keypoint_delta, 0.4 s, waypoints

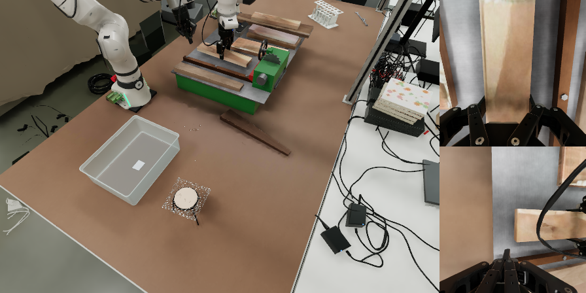R -162 684 1207, 25 96 -16, 85 -30 -44, 0. L 19 734 1155, -3 100 -2, -49 -3 -87, 71. Camera 868, -1 80 60, 100 1 0

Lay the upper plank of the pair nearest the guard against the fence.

R500555497502501504509497499 L493519481526504534490498476
